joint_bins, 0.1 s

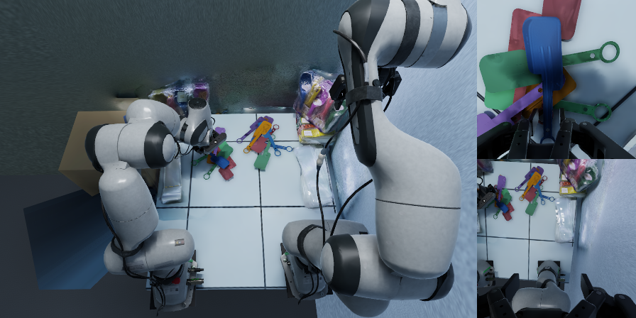R joints -5 -36 -4 -99 -2 63 -9, 271 -321 614, 0 0 -100, 0 -100 0, 90. L joints 5 25 -19 -128 17 151 111, 523 120 21, 0 0 -100, -66 75 1, 36. Camera -171 4 1183, 48 -2 -88, -7 -100 -1

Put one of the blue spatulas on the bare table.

128 128 128 128 128 128 128 255 128 129 128 128 128 128 128 92
